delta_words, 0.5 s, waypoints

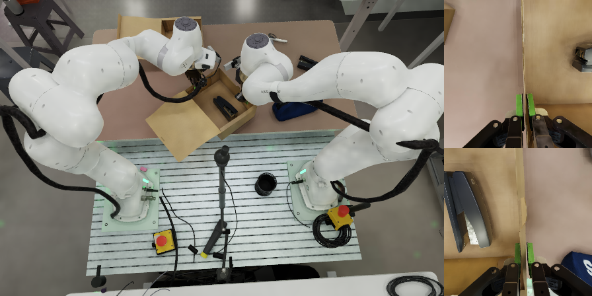R 105 999 589, 0 100 -1, 77 0 64, 8. L -112 998 653, 0 100 0, 64 0 -76, 4. Camera 1081, 0 94 35, 100 0 0

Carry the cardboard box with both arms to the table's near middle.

R left 1 down 13 tipaway 0 close 7 L left 1 down 13 away 1 tipaway 0 close 4
